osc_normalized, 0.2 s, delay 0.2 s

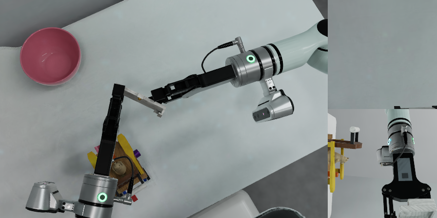R 331 -40 304, 14 99 7, -13 -5 99, 55. L 365 21 308, 78 -62 7, -13 -5 99, 43. Camera 171 35 949, 21 -11 -97, -47 -88 0

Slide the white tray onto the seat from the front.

[0.006, 0.022, -0.002, 0.000, 0.000, 0.000, -0.79, 0.000, 0.000, 0.000, 0.000, 0.000, 0.000, 1.00]
